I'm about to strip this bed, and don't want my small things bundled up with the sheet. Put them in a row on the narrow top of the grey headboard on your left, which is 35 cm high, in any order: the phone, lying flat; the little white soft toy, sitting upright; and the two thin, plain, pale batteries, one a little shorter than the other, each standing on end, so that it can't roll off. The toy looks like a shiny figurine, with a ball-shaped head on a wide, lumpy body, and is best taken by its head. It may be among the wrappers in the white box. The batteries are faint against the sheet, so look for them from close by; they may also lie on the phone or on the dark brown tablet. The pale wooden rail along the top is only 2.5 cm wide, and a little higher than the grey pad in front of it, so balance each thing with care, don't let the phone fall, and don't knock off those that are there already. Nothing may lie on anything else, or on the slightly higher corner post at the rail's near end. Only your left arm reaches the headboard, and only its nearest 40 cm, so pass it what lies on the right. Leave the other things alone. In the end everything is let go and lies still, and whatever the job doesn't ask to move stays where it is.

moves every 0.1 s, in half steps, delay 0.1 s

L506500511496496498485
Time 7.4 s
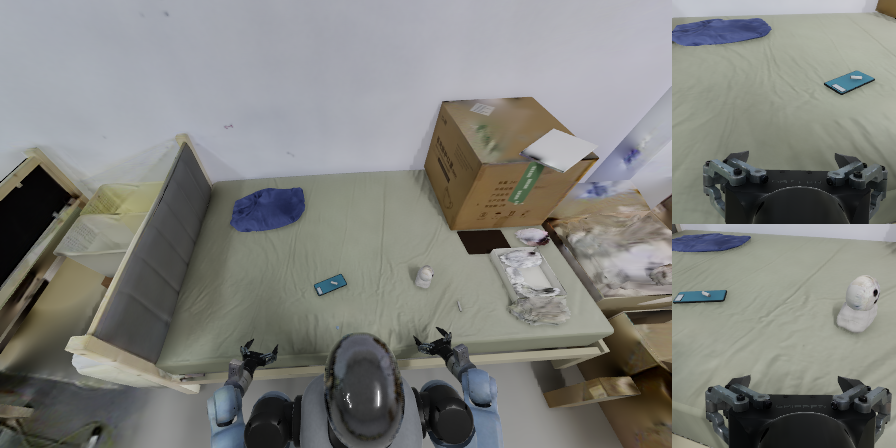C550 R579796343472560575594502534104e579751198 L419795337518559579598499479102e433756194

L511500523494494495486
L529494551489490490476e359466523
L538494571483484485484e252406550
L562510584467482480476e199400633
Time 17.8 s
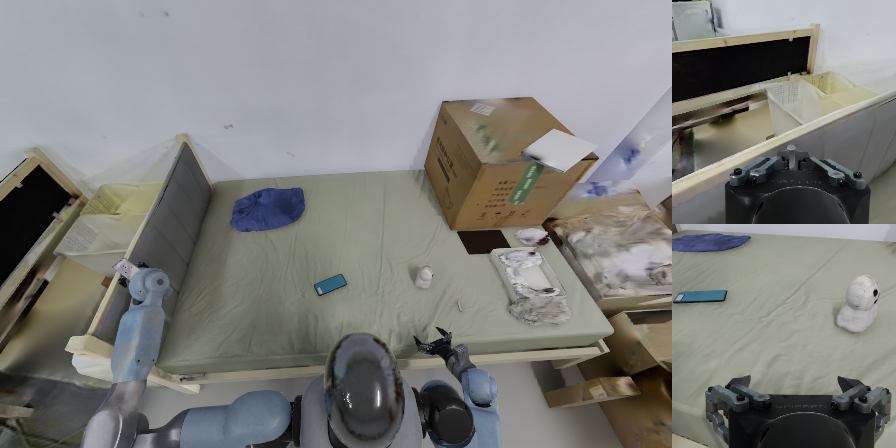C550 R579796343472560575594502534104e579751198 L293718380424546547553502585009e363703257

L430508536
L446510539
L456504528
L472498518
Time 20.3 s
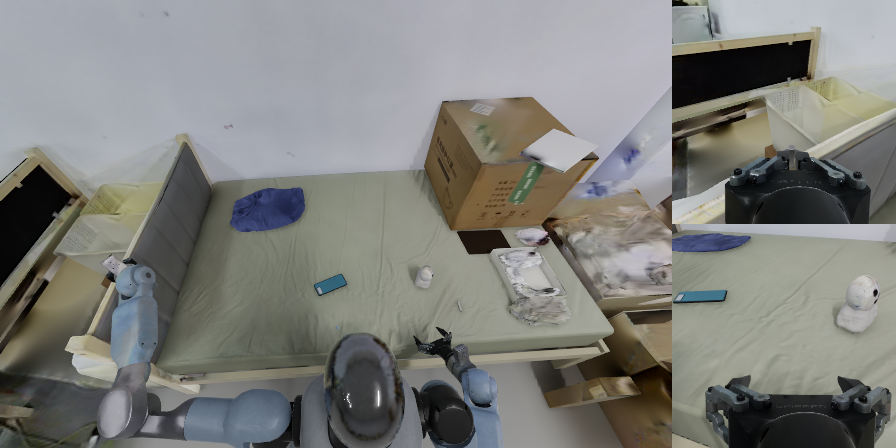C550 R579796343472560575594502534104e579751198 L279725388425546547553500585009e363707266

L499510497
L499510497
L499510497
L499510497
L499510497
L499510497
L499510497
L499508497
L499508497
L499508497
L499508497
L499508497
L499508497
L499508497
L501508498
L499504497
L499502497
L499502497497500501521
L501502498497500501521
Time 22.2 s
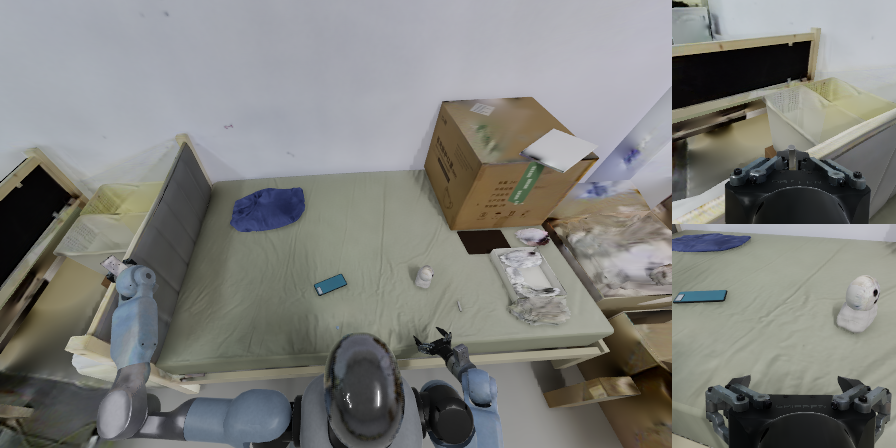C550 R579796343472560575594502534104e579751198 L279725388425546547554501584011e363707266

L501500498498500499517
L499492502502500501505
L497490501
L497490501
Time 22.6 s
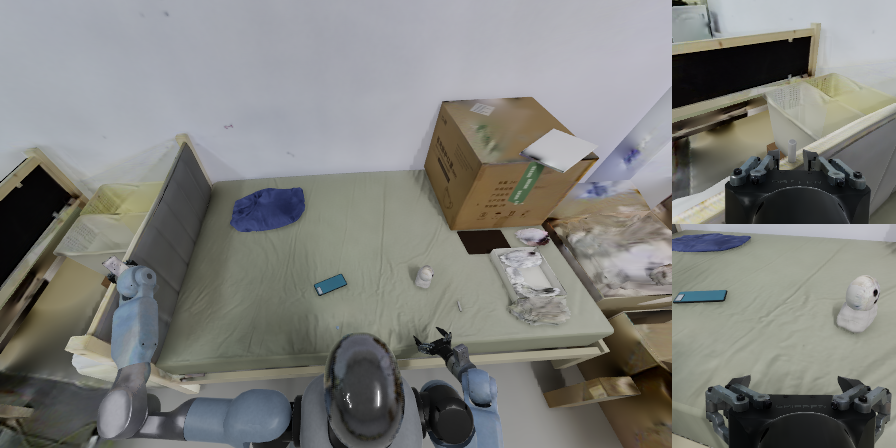C550 R579796343472560575594502534104e579751198 L279726388425546547554502584029e363707266

L499492502
L500492500
L500494500
hold
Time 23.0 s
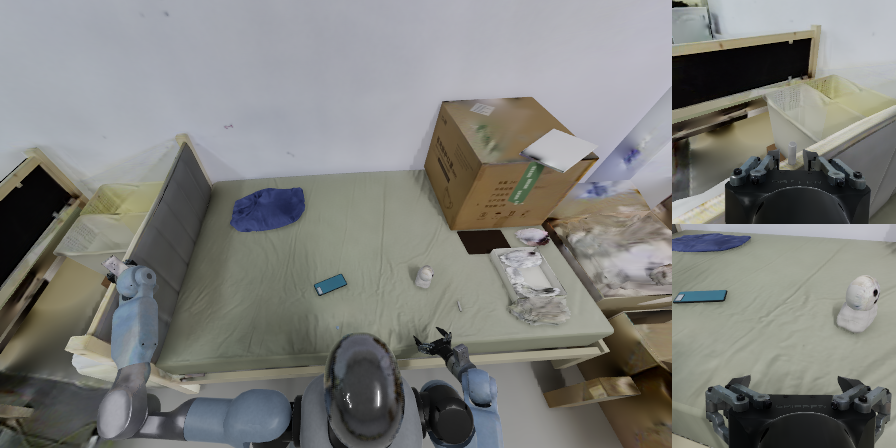C550 R579796343472560575594502534104e580752199 L279726388425546547554502584029e363707266

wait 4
R511500505498502499484 L505498498
R524502509494504499484 L509498495
R550502521490508498473e563496525 L521496488
R570504530488512497482e581496535 L533496482
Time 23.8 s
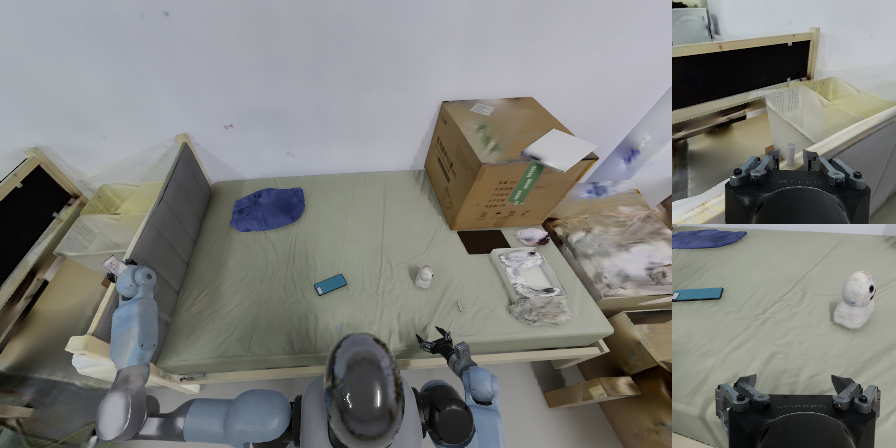C550 R584797345474563573595503531084e588749202 L281724387425545547553501584029e363706263

R595508538481516493474 L554492479498500499507
R613508546477520493482 L569492479497502501507
R631520541470518488473e697332594 L586496500499508502529
R639522543469520490482 L594506520499514502526
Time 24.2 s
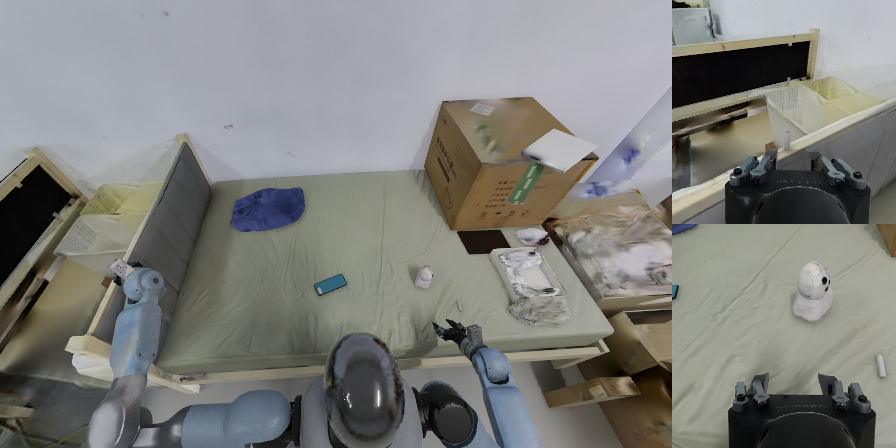C550 R604797354485574566598504518054e616732215 L293721383425545548554500584042e363703258

R631524546473520492488 L595520551498522504540
R623526549476520491500e577404615 L590528573497528505528
R601536545479516493500e555430605 L590540595500534504529
R584542543485512495500 L590546606500538504517
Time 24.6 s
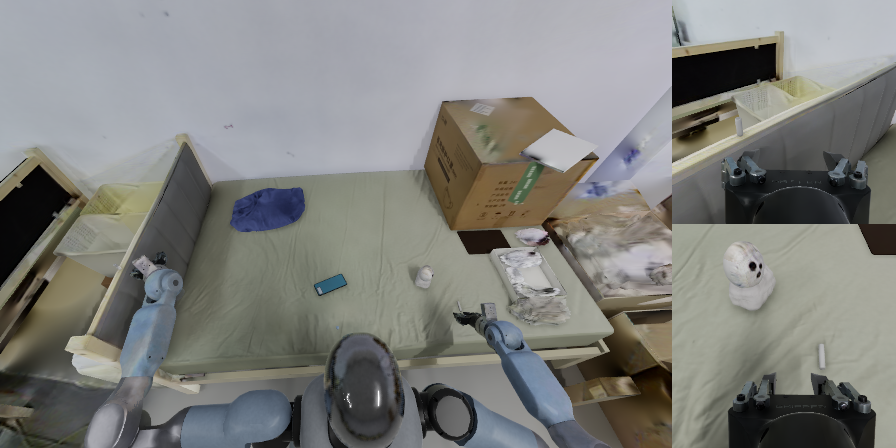C550 R626801364496584554600502505043e636712236 L312724398434542563570502572086e363704259

R557544533490510498500 L592552600498538504509
R536540528493506497500 L595554590498536504500
R515530520e513472548 L600554580498536504500
R508522515e507472536 L608556577496538503500
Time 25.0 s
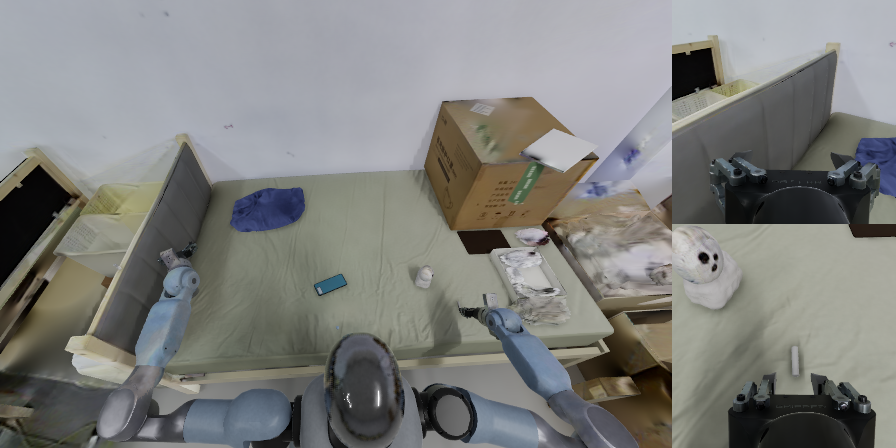C550 R634809370499587549600501500042e640707250 L336733419456539581588504546095e363709267

R506516501 L611554569496538503500e506538534
R505508498 L613556566496536503500e509544537
L615562556495536502500
L619560549495538502500
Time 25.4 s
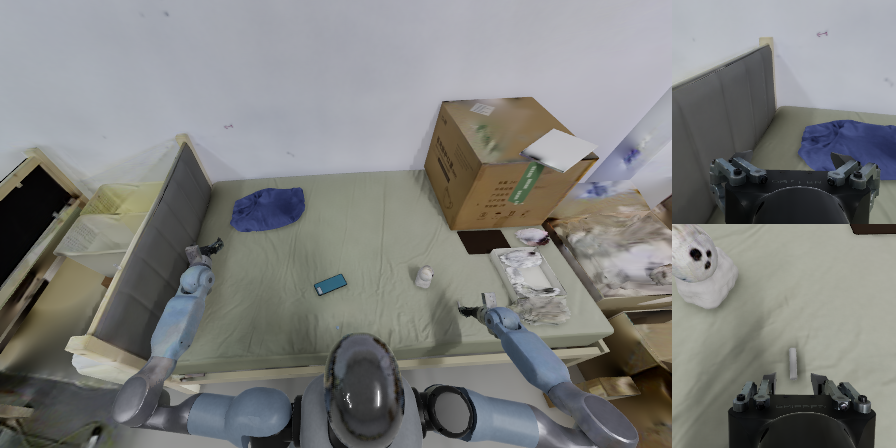C550 R634811370500587549600500500042e641705253 L358741431476539589597507524095e364715273

L622560537495538502500
L624562527494538504500
Re502484505 L629562522492538503500
Re501482507 L628562520492538503500
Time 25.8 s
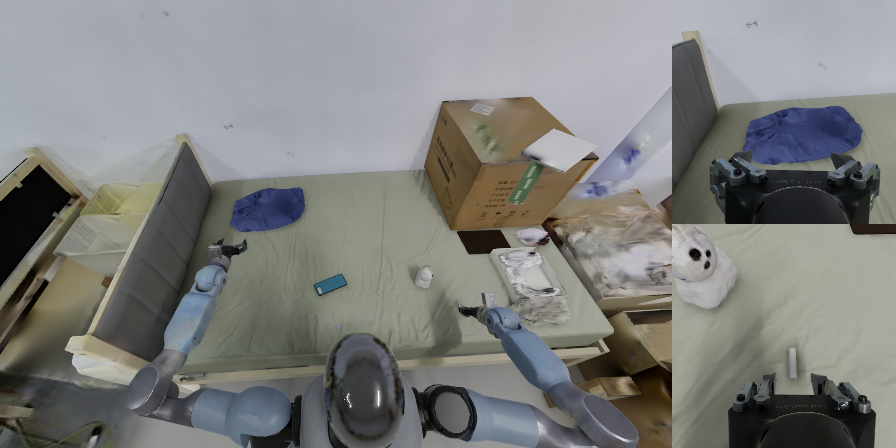C550 R634811370500587549600501500042e641704253 L384753437500542591599510495095e366719279

L627560511492538503500
L625562501492538503500e515532529
L624562489492538503500e514530526
L625568479490538502500
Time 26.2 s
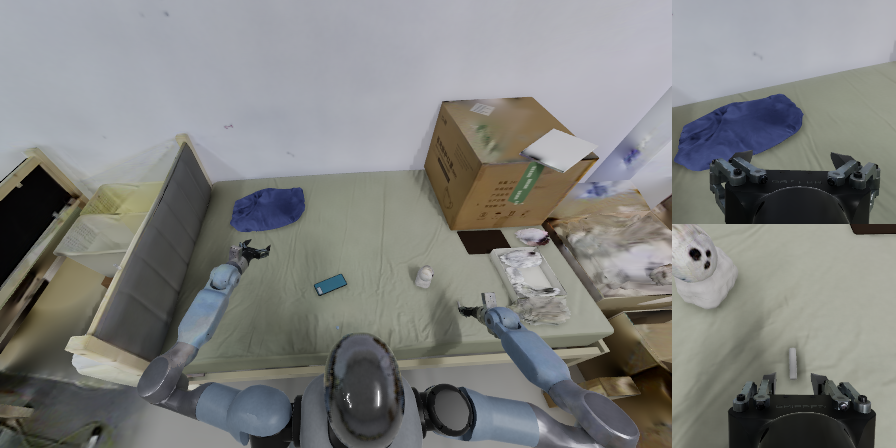C550 R634811370500587549600500500042e641703254 L411763437525547585593511466095e369724285

L622570471488538503500
L623568469488538503500
L618564460489540504500
L615566452489540506500
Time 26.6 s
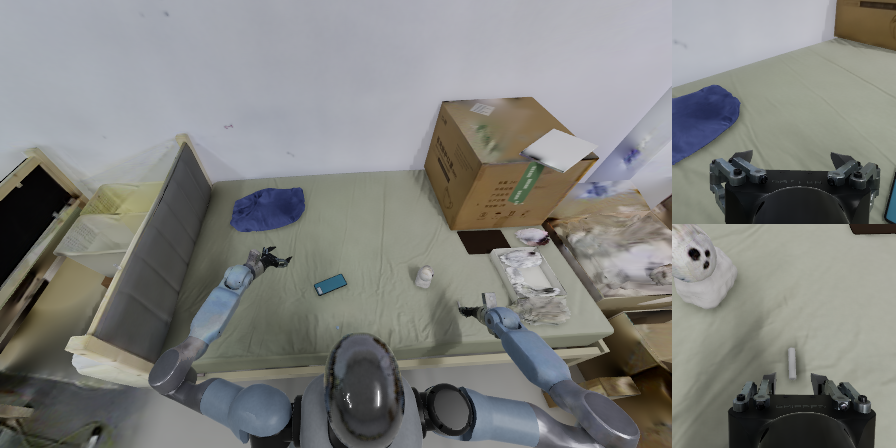C550 R634811370500587549600500500042e641702254 L437776429546554570579510440095e372727291

Re501490503 L605568441486540507500
Re501490503 L605566432485542504500
L597568430487540505500e520522527
L595570429486538507500e525526532
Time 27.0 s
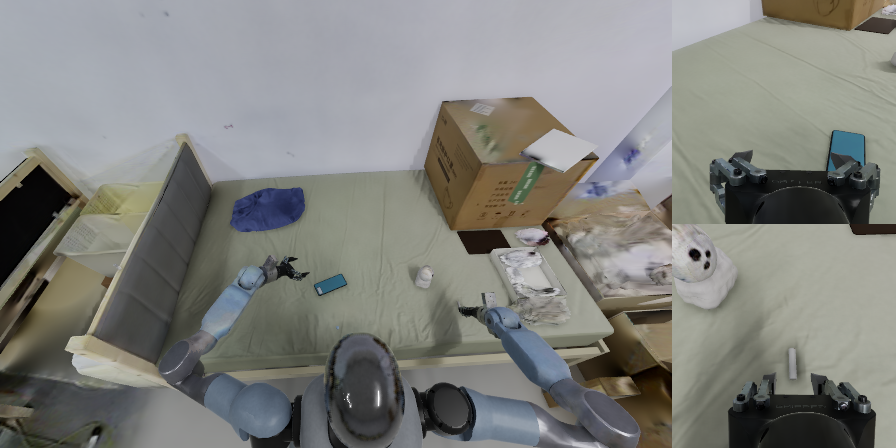C550 R634811370500587549600500500042e641702254 L458789416562562549557507418095e376730297

L587574441487530505500
L575578458489524504500
L556572480493516501500
L542568495495508502500
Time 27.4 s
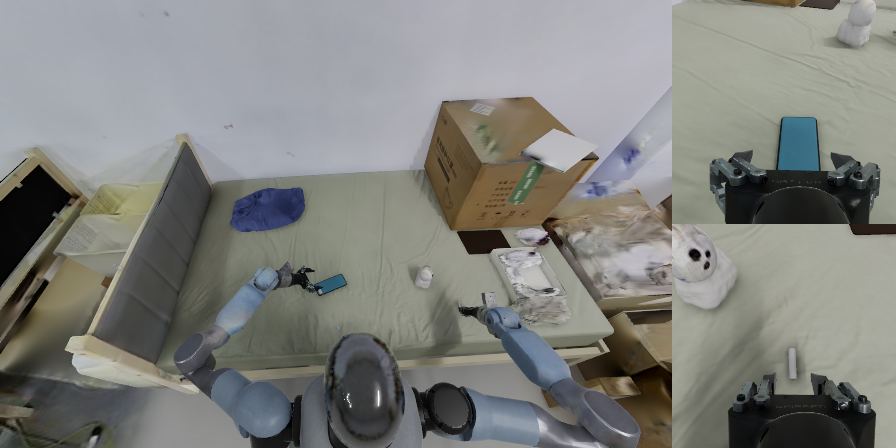C550 R634811370500587549600500500042e641701254 L474802406568566532541502409095e381735303

L522552501
L515540500
L503524504
L501514498
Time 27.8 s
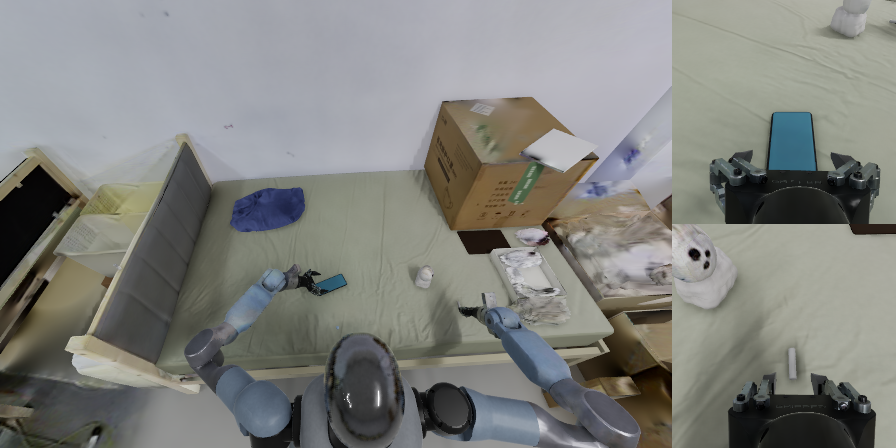C550 R634811370500587549600500500042e641701254 L478809407568567530540501408095e384738307

L498508499
L498508499
L498508499
L498508499
L499506497
hold
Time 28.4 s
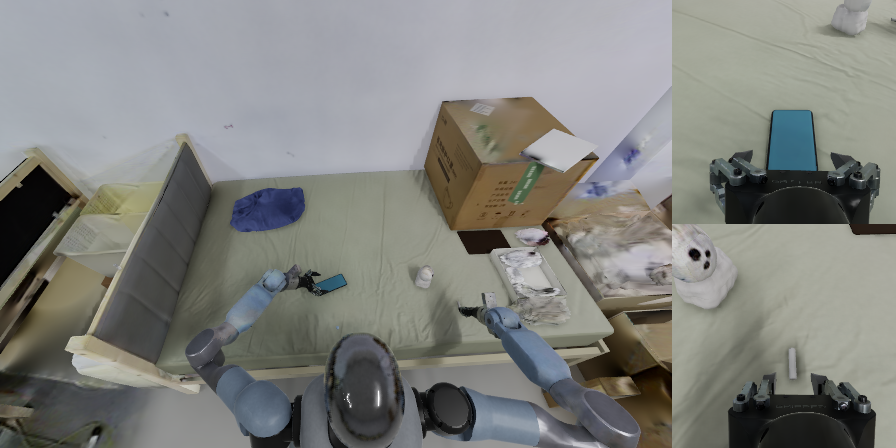C550 R634811370500587549600500500042e641701255 L477810407568567531540501408095e385739307

hold
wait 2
R500516513502498501500 L515516507
R500532529502496501500 L528530511
R500536524498496499495 L530532507
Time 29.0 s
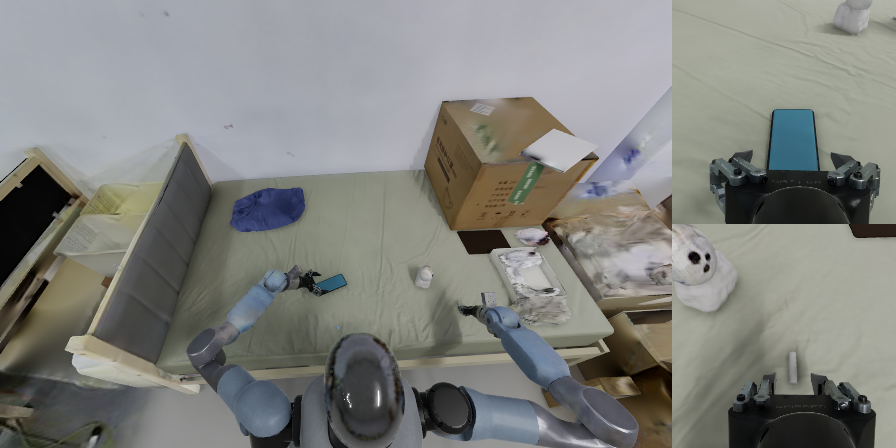C550 R634813373499587550600501502042e642701258 L480813408568567531540501408095e386740308

R503528517498498499495 L519526507
R504520511500498500494 L509518509
R504516506 L508514506
R504512502 L503510504
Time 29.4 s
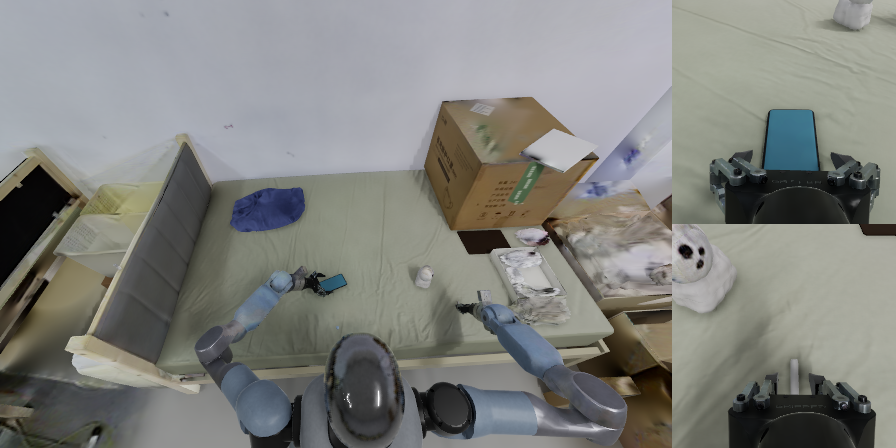C550 R634818377498587550600500503036e642701264 L483817409568567530540501408095e389742310

R500510500 L502508501
R499510497 L499508502501502498495
R499510497 L500510500501502498495
R499510497498500499494 L498512499500500500495
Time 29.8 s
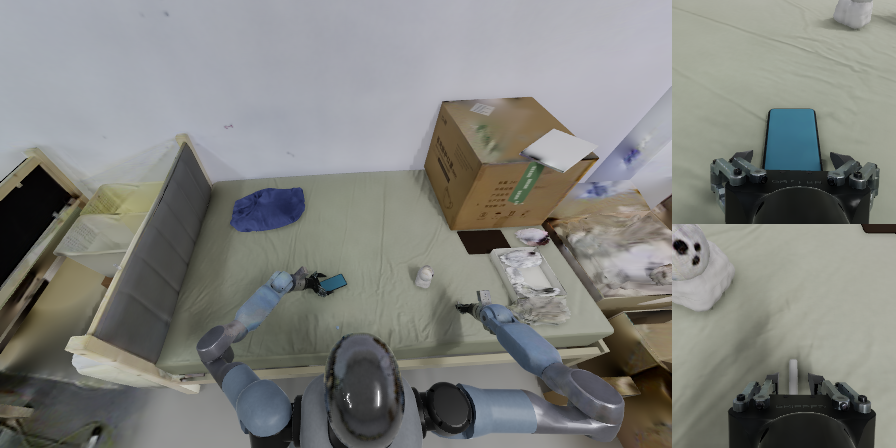C550 R634819377498587550600500503036e642702265 L483818409568566530539502408091e390743311

R499510497498500499494 L501510498
R499510497500500500494 L500508500
R502510496 L498510499
R502508496 L498510499
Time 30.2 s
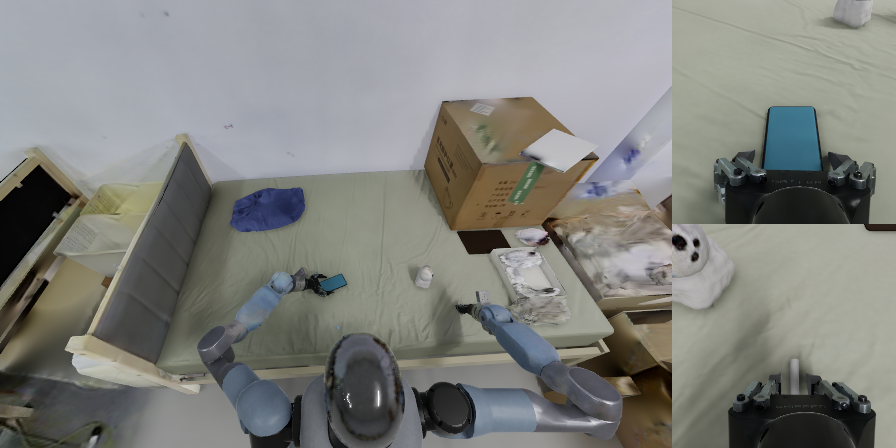C550 R634820377499587550600500503029e642702266 L484819409569566531539502408090e391743311

R501504498 L496508498
R500504496 L496508498
R500504496 L496510498
R500504496 L496510498
R500504496 L497508496
R500504496 L497508496
R500504496 L497508496
R500504496 L495508496
R500504496 L497508496
R500504496 L497508496
R500504496 L497508496
R500504496 L497508496
R500506496 L497504496
R500510496 L499498497
R500512496 L499498497497500501460
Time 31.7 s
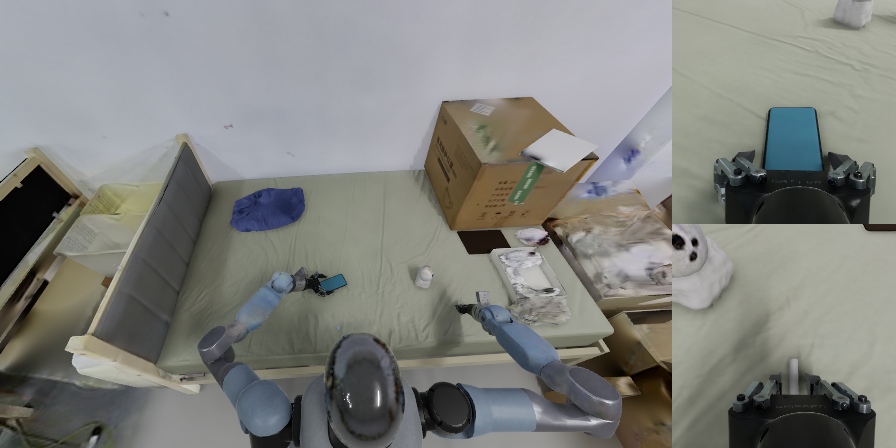C550 R634821378499586551600500503028e642702267 L484819410569566531540502408090e391743311

R501514494 L499500497499500502460
R500500500500500500500 L500500500500500500460
R500500500 L500500500500500500460
L500500500500500500460
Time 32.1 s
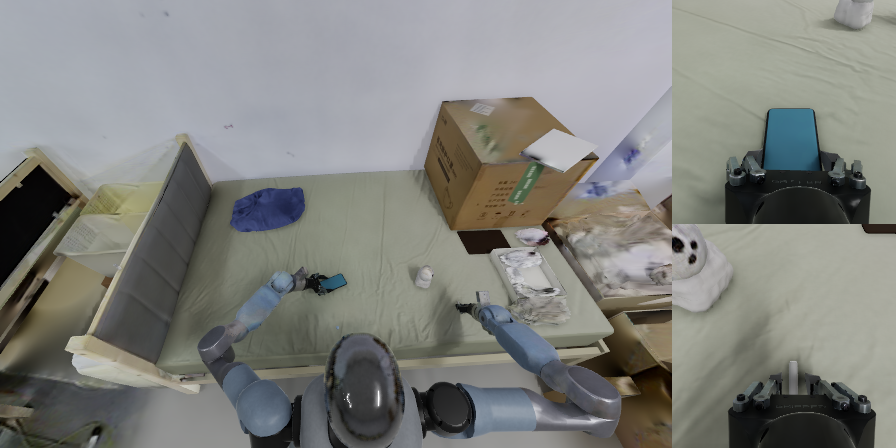C550 R634821378499586551600500503028e642702267 L484818410569566531540502408071e391743311

L500500500500500500460
hold
R500504496
R500508491496500500500
R500508491496500500471
R499506493496498500471
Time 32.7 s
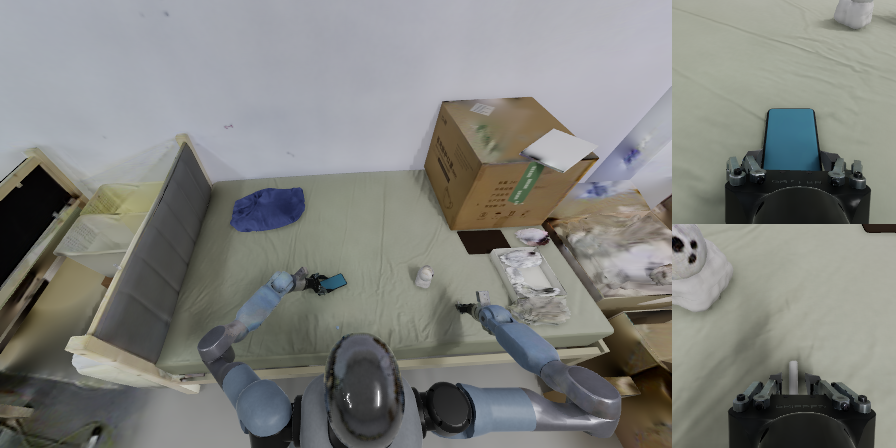C550 R634821378498586551600501503019e642702267 L484818410569566531540502408071e391743311

R506506492496500498481
R508504493498500499491
R508504493498502499491
R508504493498502499491
